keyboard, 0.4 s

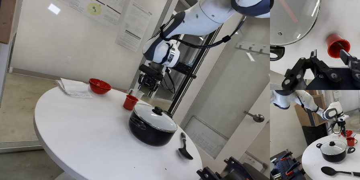R 148 204 837, 2 98 19, -91 -6 41, 62. Camera 369, 11 24 96, 92 -40 0

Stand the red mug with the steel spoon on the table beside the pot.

> a5 f8 w11 i1 l1
